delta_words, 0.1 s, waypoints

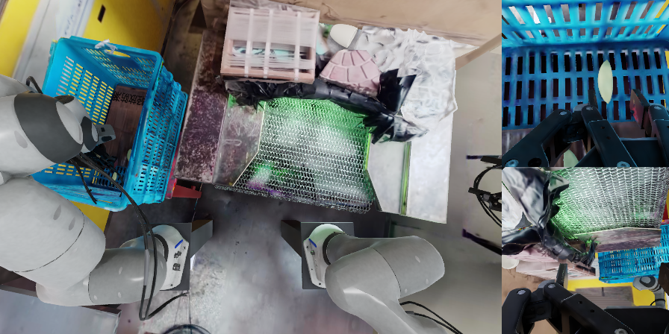R 583 558 66, -69 60 39, -49 0 -87, 88. L -576 918 126, -10 87 -47, -97 2 24, 37. Camera 867, 2 99 15, 100 -2 0

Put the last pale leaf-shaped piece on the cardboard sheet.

R away 1 tipaway 0 L down 10 near 5 tipaway 0 open 1
